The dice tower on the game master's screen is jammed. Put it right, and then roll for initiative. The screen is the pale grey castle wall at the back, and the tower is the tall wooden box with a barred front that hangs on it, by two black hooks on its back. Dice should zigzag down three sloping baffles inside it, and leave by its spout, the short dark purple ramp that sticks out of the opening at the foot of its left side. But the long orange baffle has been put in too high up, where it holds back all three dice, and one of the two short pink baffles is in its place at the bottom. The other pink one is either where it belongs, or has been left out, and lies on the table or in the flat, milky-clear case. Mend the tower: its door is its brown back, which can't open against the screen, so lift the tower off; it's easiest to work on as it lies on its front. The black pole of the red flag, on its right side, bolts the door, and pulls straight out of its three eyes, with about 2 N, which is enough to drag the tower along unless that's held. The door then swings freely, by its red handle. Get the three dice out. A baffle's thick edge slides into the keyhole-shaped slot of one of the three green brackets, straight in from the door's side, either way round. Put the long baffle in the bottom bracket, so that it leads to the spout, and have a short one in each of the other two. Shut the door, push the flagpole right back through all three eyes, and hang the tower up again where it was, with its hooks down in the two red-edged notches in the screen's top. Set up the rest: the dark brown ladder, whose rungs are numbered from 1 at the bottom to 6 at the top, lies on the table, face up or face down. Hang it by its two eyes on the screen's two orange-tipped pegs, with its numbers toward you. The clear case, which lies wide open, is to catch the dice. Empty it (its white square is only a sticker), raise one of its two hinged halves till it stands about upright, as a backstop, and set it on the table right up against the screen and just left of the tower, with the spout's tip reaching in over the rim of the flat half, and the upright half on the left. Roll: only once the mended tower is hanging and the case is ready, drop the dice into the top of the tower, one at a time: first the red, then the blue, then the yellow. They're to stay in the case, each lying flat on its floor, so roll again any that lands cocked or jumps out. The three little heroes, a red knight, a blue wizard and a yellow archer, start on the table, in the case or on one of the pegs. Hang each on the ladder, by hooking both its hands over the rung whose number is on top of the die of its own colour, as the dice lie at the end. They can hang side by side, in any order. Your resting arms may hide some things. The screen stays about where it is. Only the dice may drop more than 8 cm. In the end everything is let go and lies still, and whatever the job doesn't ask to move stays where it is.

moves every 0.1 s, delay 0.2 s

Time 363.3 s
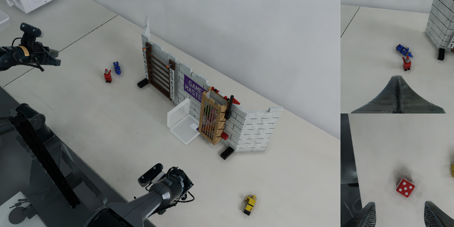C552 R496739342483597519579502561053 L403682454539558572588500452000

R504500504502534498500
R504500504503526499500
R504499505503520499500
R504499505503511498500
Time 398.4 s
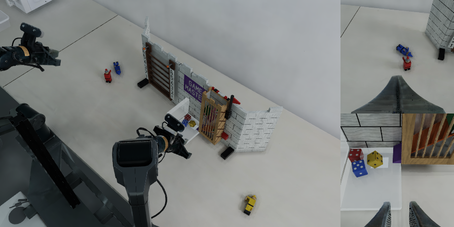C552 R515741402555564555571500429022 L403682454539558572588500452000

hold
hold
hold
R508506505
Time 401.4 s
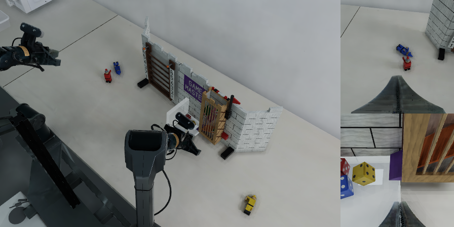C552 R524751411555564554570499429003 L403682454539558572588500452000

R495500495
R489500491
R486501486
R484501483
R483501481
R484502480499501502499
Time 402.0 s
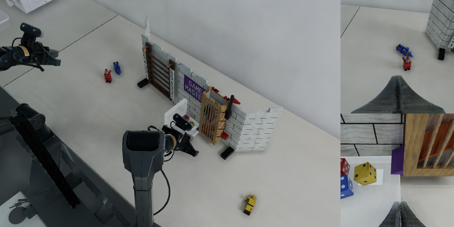C552 R521750408556563554570499429003 L403682454539558572588500452000

R484501480
R485501479
R485501479
R485501479
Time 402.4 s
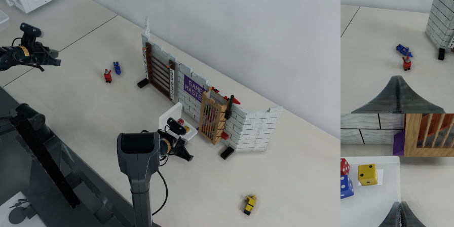C552 R515751404555563554571499429002 L403682454539558572588500452000

R485501480
R486501479499503501499
R487501480499503501499
R488501481
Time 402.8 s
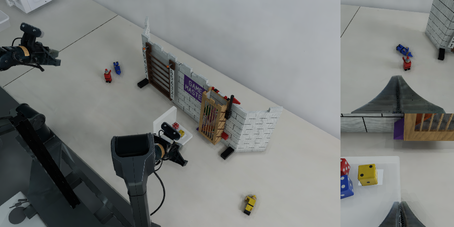C552 R510751399555563554571499429003 L403682454539558572588500452000

R493501485
R497500489
R499500492
R500500493
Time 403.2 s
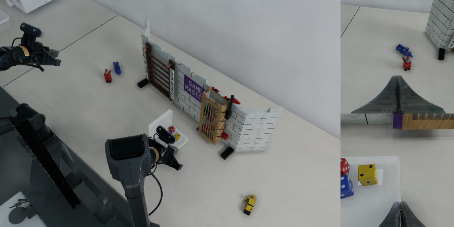C552 R507751396556563554570499428003 L403682454539558572588500452000

R501500493
R501500493
R501500495
R500500497
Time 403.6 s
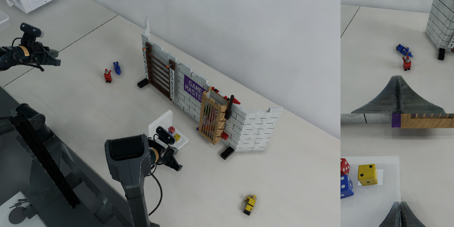C552 R508751395556564553569499428003 L403682454539558572588500452000

hold
hold
hold
hold
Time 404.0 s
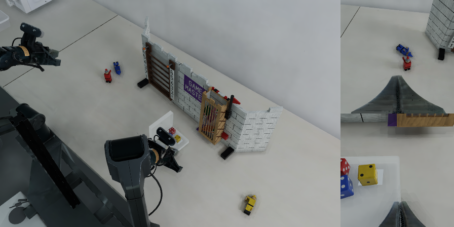C552 R508751394556564552569499427003 L403682454539558572588500452000

R500501500500500500517
R499501500500500500517
R499500500500500500512
hold
hold
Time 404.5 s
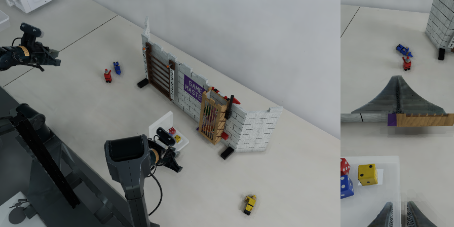C552 R507751394556564552569499427018 L403682454539558572588500452000

hold
R491490493
R482480485501500501500
R480476503507498515511
R483477525514497529511
R496479532512497541506
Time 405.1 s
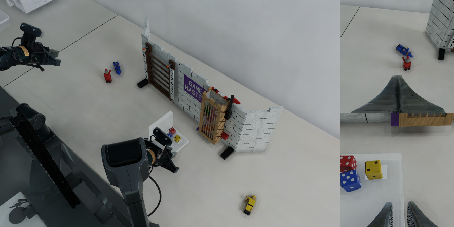C552 R503746392553565554569504427023 L403682454539558572588500452000

R505478531509498548500
R509479519503500544500
R510485505497504532500
R513487494490509532500
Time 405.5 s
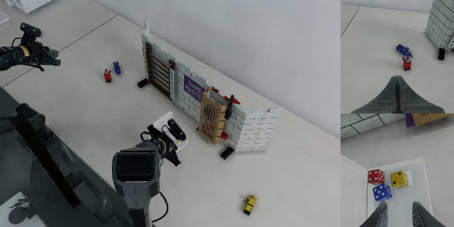C552 R504740401519576561555543429028 L403682454539558572588500452000

R513489495484519534500
R513490497480526536500
R505496504479532532500
R498503508477536529500
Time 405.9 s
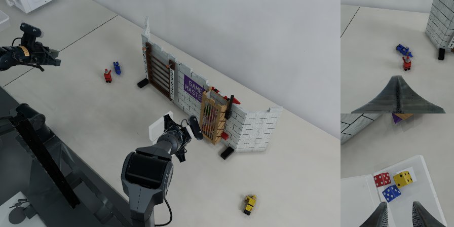C552 R506735401498586551524549416028 L403682454539558572588500452000

R499506509477540521500
R502507509476542515500
R504506506479538509500
R506506504482534505500
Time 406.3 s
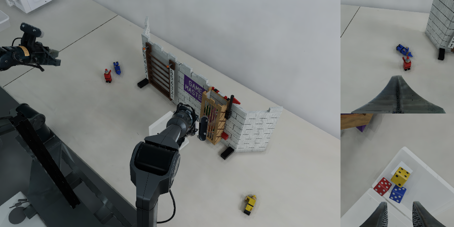C552 R506736405492595531473528408028 L403682454539558572588500452000

R507505501486526502500
R507503501490520500500
R505502499493511500500
R503502499496505499500
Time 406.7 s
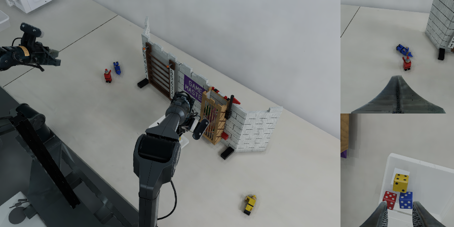C552 R508737407496598519443513419028 L403682454539558572588500452000

R502502499497501499500
R501502499
R501501499
R502501499
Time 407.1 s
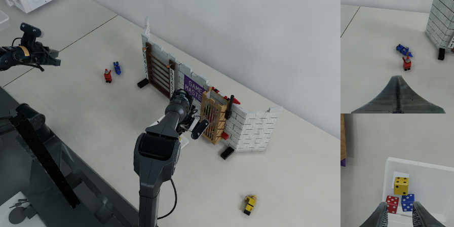C552 R508737407498599517439512421028 L403682454539558572588500452000

hold
hold
hold
hold
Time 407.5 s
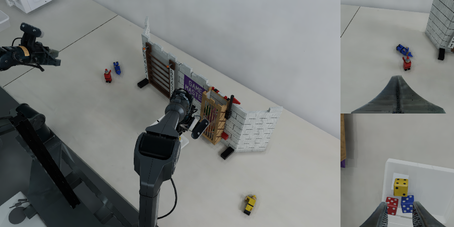C552 R509737407498599515440511421028 L403682454539558572588500452000

hold
R499506501
R499512501
R498517502
R497520502
R497520502
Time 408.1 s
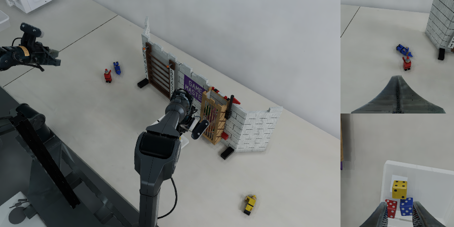C552 R509740407498599514440510421028 L403682454539558572588500452000

R497518502
R498512501
R499507501
R499504500
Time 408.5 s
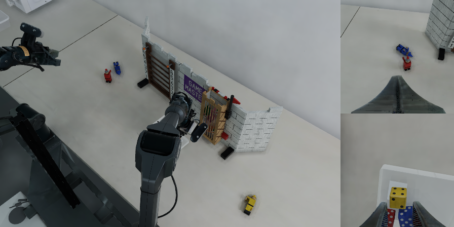C552 R508745407498599514440510421028 L403682454539558572588500452000

R499503500
R499503500
R499503500
R499502500
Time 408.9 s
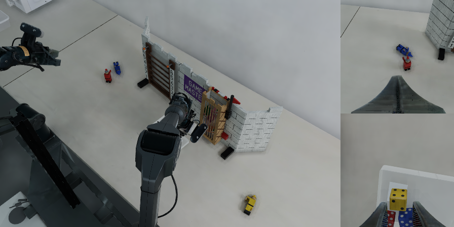C552 R508745407498599514440510421028 L403682454539558572588500452000

hold
hold
hold
hold
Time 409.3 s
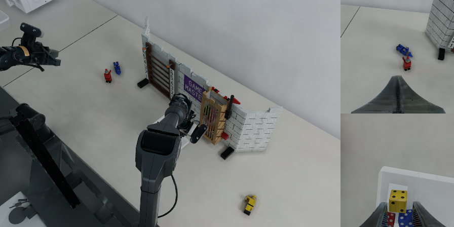C552 R508746407498599514440510421028 L403682454539558572588500452000

R499502501
R498503502
R498505502
R499506503
R499508503
R500509503
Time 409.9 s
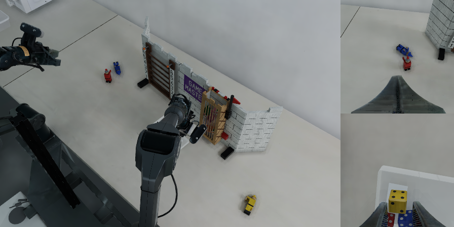C552 R508747407498599514440511421029 L403682454539558572588500452000

R500509503
R500509502
R499506501
R499503500
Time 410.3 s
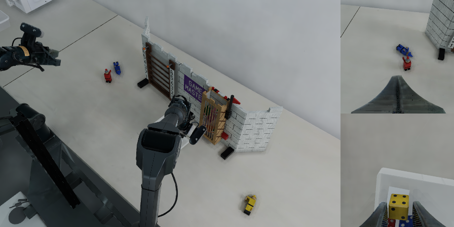C552 R508750408498599514440511421029 L403682454539558572588500452000

R499501500
hold
hold
R500500500500500501472 L515505497493502495521
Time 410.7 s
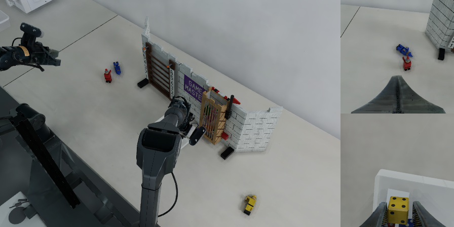C552 R507751408498599514440511421029 L403682454539558572588500452000

R500501500500500501472 L530509494486503490521
R502488498500501500481 L551516484477503485514
R503475495500501500481 L564518476471502483500
R504460490500493494481 L566519465469500485500
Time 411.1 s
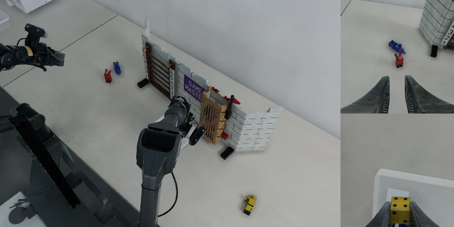C552 R507751408498599515440510421020 L411686452546564562585487450020

R506448488500486488490 L564519459470498489500
R511442485500476477490 L558520450472498493500
R515441483500469470490 L553520445474497495500
R518438483499466465490 L544521439478496498500
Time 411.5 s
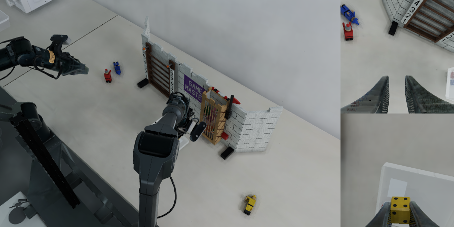C552 R508738406506599516450516415020 L432694439555576536582461458020

R521437482498466462490 L538521434481496500500
R523432483498468460490 L535522433487497501500
R523428484499470459490 L536522434491498502500
R527425488499472458490 L542523439499501503500
